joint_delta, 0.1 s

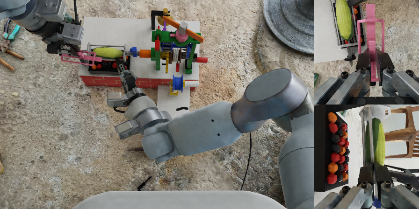R joints -6 84 -101 76 34 -37 63, 507 128 211, 88 42 -21, 23 -1 97, 4. L joints -47 -48 115 -83 -47 3 50, 489 226 304, -5 -28 -96, -99 17 0, 8. Camera 104 12 1201, 26 0 -97, -1 -100 0

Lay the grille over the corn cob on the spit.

R500500500500500500500496 L532482479537470500492492
